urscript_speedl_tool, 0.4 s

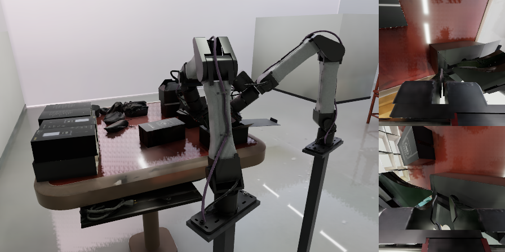R 121 387 1020, -72 67 16, 68 67 30, 32. L 65 382 997, 26 85 45, 81 -45 38, 0. Camera 469, 0 36 93, 100 1 0

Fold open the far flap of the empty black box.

speedl(in_tool([0.027, -0.028, -0.024, 0.02, 0.03, 0.00]), a=5) # right
rq_move(161) # right
speedl(in_tool([0.000, 0.000, 0.000, 0.00, 0.00, 0.01]), a=5) # left
rq_move(255) # left
